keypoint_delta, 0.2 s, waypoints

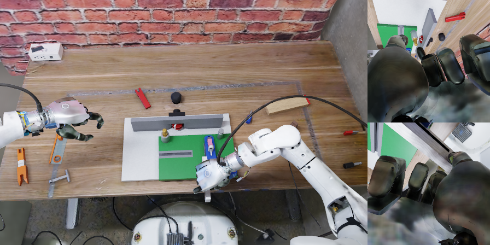R 83 1041 309, -1 97 -26, 100 2 4, 16, tips 43 -147 237, 44 -172 237, 32 -140 150, 53 -143 142, 67 -149 120. L -285 860 442, 39 92 -6, 54 -17 83, 27, tips -6 148 237, -6 184 235, 4 149 142, 22 154 132, 41 162 118. Camera 1123, 0 88 48, 100 0 0

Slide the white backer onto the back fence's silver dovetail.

R499506500514500500483500499 L500500500502499504498501496t500500500i500500500
